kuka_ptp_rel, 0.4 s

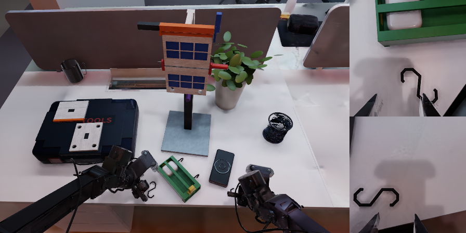R joints 27 71 40 -33 19 34, 268 -221 57, 49 -10 -87, -18 -98 1, 30. L joints -23 84 49 -27 13 26, 302 141 58, 32 -39 -87, -77 -64 0, 33. Camera 4 -4 815, 61 6 -79, 5 -100 -3

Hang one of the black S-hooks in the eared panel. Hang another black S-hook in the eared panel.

R: PTP_REL {A1 -0.49, A2 2.60, A3 -1.77, A4 4.36, A5 -0.11, A6 -0.05}
R: GRIP(9.2)
L: PTP_REL {A1 -0.39, A2 2.69, A3 -1.18, A4 4.08, A5 -0.46, A6 -0.99}
L: GRIP(10.3)
